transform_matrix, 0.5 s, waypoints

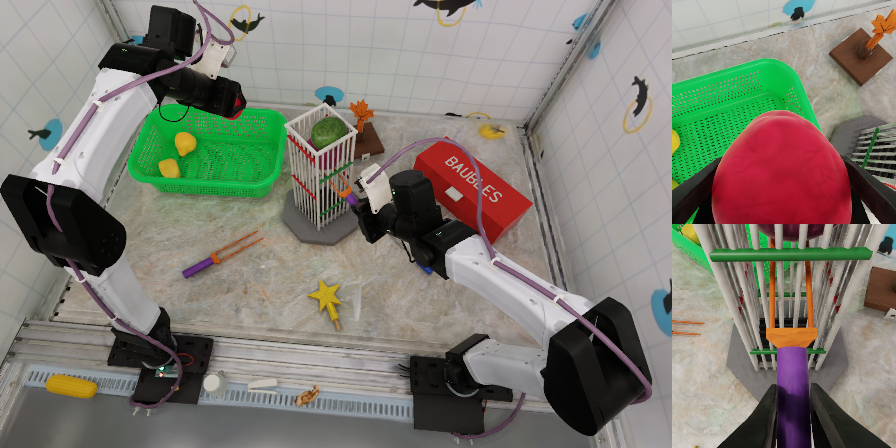R 291 -74 173, 60 57 -56, 69 -72 1, 18. L 448 209 288, 61 -25 -75, -32 -95 6, 63. Camera -156 -47 829, 52 2 -85, 8 -100 2
right matrix: 0.401 0.692 0.600 0.291 0.392 -0.721 0.571 -0.074 0.828 0.006 -0.561 0.173; gripper: 0.018
left matrix: 0.723 -0.318 0.613 0.448 -0.203 -0.946 -0.251 0.209 0.660 0.057 -0.749 0.288; gripper: 0.063

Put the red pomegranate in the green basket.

right matrix: 0.367 0.700 0.613 0.295 0.358 -0.714 0.601 -0.069 0.859 -0.001 -0.512 0.184; gripper: 0.000
left matrix: 0.731 -0.244 0.637 0.483 -0.169 -0.970 -0.178 0.235 0.661 0.022 -0.750 0.232; gripper: 0.059
